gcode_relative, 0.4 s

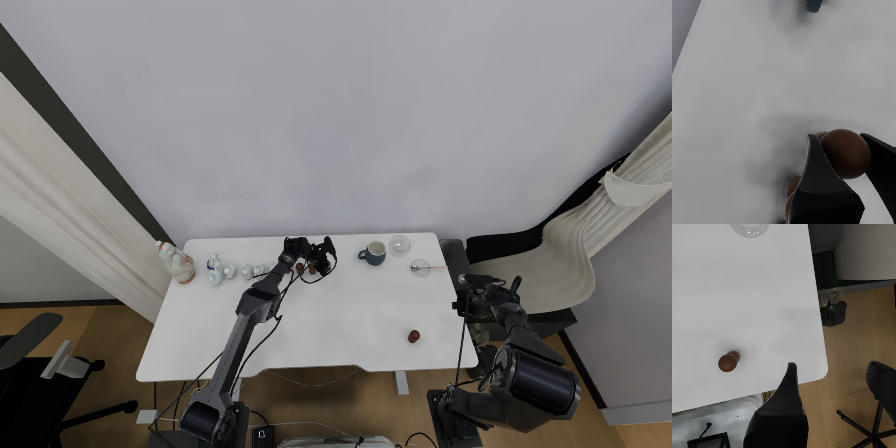R 250 -430 232, 24 -14 -96, -17 -98 10, 61. L 529 18 70, 14 -45 -88, -95 -31 0, 35. Camera -54 11 1057, 63 -3 -78, -5 -100 1

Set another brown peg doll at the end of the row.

T1 G91 G1 X0.0 Y0.0 Z0.0 A0.0 B0.0 C0.0 S61.3
T2 G91 G1 X7.0 Y7.8 Z-14.5 A-0.4 B-0.6 C-0.2 S0.0
